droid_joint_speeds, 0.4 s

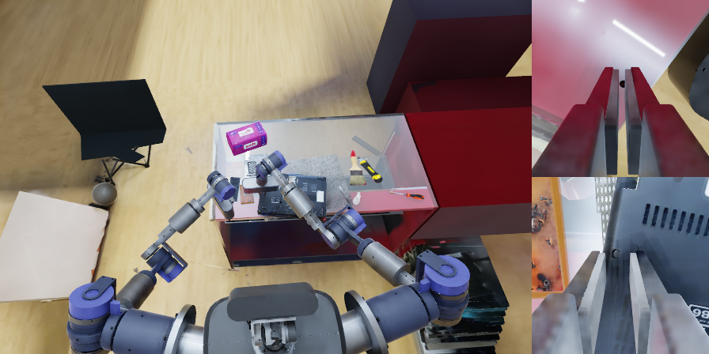R joints 153 -102 -103 -42 1 93 33, 598 -8 51, 24 0 -97, 1 -100 0, 13. L joints 42 90 -52 -69 -31 106 7, 523 168 17, 0 0 -100, -87 -50 0, 3. Camera -119 6 1342, 53 -2 -85, -8 -100 -2

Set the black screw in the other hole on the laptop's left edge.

[-0.30, 0.14, -0.01, -0.65, 0.16, -0.02, -0.30, 0.86, 0.15, -0.16, -0.22, -0.39, -0.11, -0.11, 0.13, 0.99]
